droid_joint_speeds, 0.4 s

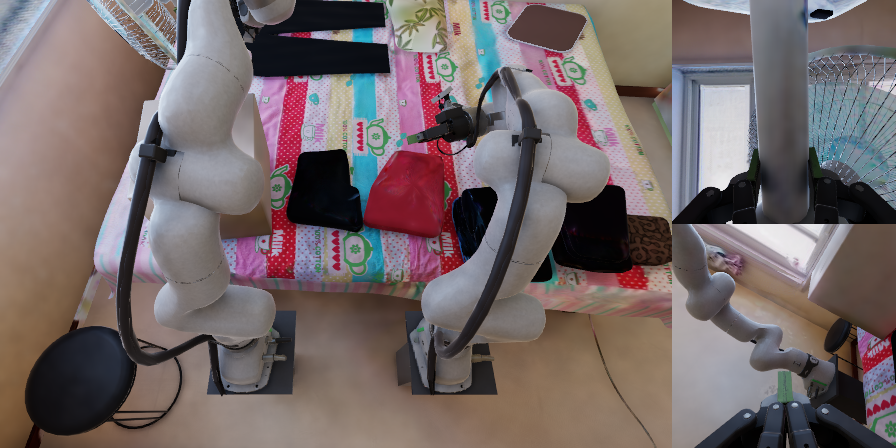R joints -10 25 -9 -108 66 56 -78, 471 -182 346, -38 92 9, 44 26 -86, 0. L joints -6 14 -10 -76 69 86 88, 654 391 602, 16 90 -40, -99 16 -4, 43. Camera -195 35 1133, 45 -1 -89, 0 -100 1

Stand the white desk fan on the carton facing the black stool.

[0.00, 0.00, 0.00, 0.00, 0.00, 0.00, 0.00, 1.00, 0.00, -0.12, 0.04, -0.18, -0.09, -0.33, -0.22, 0.96]
